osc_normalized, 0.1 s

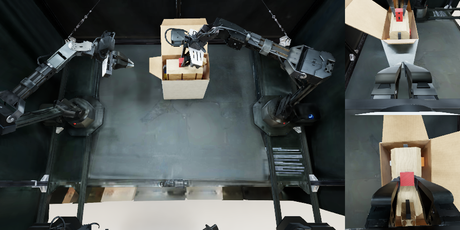R 156 -15 252, -3 48 -88, 100 1 -3, 24. L 143 197 254, 1 -86 -51, -100 0 -1, 0. Camera -315 26 1022, 30 0 -95, 0 -100 0

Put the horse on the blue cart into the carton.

[-0.002, 0.000, -0.085, 0.002, 0.004, 0.003, 1.00, 0.000, 0.000, 0.000, 0.000, 0.000, 0.000, 1.00]
